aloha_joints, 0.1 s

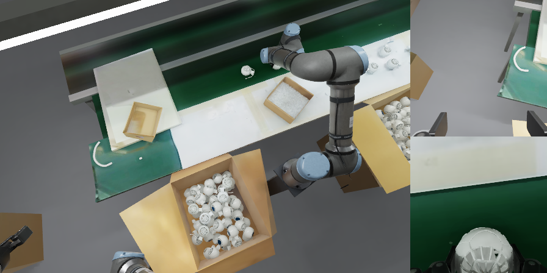R joints -114 -142 -84 -44 90 -184, 592 -880 3, -1 0 -100, 34 94 0, 61. L joints -44 -53 -110 -86 70 41, 372 537 544, 49 0 -87, 2 -100 1, 87. Camera 81 22 1379, 26 -18 -95, -57 -82 0
[-0.761, -0.919, -1.928, -1.495, 1.216, 0.708, 1.00, -1.986, -2.474, -1.468, -0.771, 1.567, -3.215, 0.70]

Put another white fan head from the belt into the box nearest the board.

[-0.761, -0.919, -1.928, -1.495, 1.216, 0.708, 1.00, -1.985, -2.432, -1.475, -0.804, 1.567, -3.214, 0.24]
